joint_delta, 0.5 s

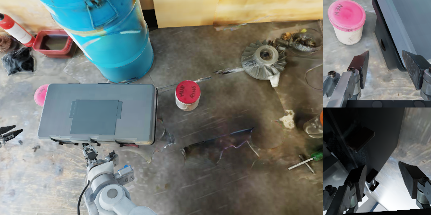R joints -58 70 -32 90 141 20 10, 347 156 127, 52 63 -58, -75 2 -66, 46. L joints -14 -3 99 -98 -85 -4 13, 403 368 225, 58 -41 -71, -34 -91 25, 45. Camera 293 -206 837, 29 10 -95, 2 -99 -10

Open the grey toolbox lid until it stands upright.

R526475474587429570535501 L500500500500500500500501
